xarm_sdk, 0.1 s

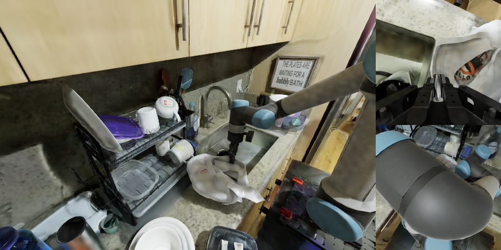R 423 30 244, -11 21 -97, -20 95 23, 8. Camera 207 602 800, 57 -64 -51, -75 -66 -3
arm.set_servo_cartesian([423.0, 29.6, 243.9, 166.6, -3.8, -167.0])
arm.set_gripper_position(81)

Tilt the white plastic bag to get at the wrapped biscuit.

arm.set_servo_cartesian([417.2, 42.3, 244.2, 175.7, -1.1, -167.8])
arm.set_gripper_position(4)
